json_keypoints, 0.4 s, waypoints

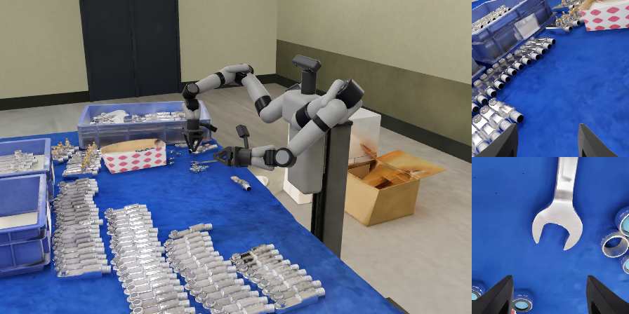R 399 -287 77, 7 3 -100, -8 100 2, 45. L 429 196 204, 68 -72 -15, -71 -60 -36, 37. Camera 910 1703 780, -32 -88 -34, -94 34 0
{"right": {"points": [389.9, -290.2, 196.7, 401.4, -319.5, 76.4, 396.1, -254.3, 77.8]}, "left": {"points": [347.3, 281.8, 222.0, 408.4, 178.4, 193.9, 449.3, 212.8, 214.6]}}

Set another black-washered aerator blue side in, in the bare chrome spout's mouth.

{"right": {"points": [436.8, -394.1, 192.9, 427.7, -426.2, 72.9, 454.0, -365.3, 73.0]}, "left": {"points": [347.3, 281.8, 222.0, 408.5, 178.5, 193.8, 449.1, 212.6, 214.4]}}
